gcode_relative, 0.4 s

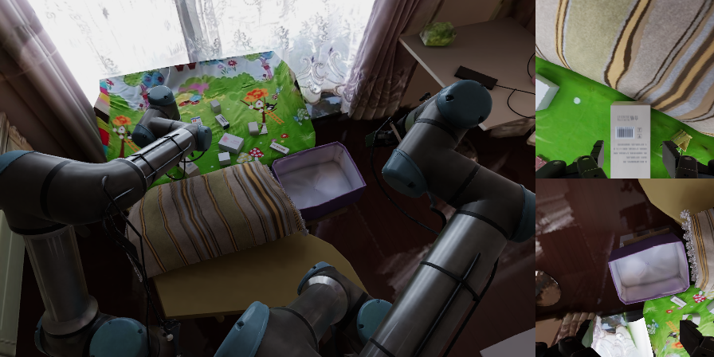R 378 -366 557, 48 -1 -88, 0 100 -1, 88. L 646 240 210, 0 0 -100, -66 75 0, 63. Camera -129 -37 1179, 57 -3 -82, -6 -100 -1

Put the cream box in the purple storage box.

T2 G91 G1 X2.2 Y-0.3 Z-36.4 A0.0 B0.0 C0.0 S62.2
